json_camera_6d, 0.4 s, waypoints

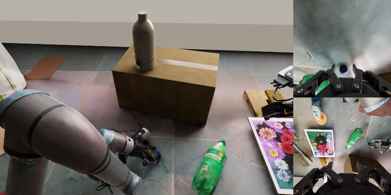R 388 54 557, 8 31 95, -100 0 8, 88. L 46 279 938, 72 38 58, -22 -66 71, 65. Camera 866, -5 -72 -69
{"right": {"position": [0.388, 0.054, 0.557], "rotation": [-0.023, 0.950, -0.311, -0.997, 0.003, 0.082], "gripper": 0.088}, "left": {"position": [0.046, 0.279, 0.938], "rotation": [-0.660, 0.642, 0.390, -0.223, -0.663, 0.715], "gripper": 0.065}}

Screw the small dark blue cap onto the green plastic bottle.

{"right": {"position": [0.388, 0.054, 0.557], "rotation": [-0.023, 0.950, -0.311, -0.997, 0.003, 0.082], "gripper": 0.088}, "left": {"position": [0.047, 0.277, 0.934], "rotation": [-0.648, 0.648, 0.400, -0.223, -0.664, 0.713], "gripper": 0.025}}
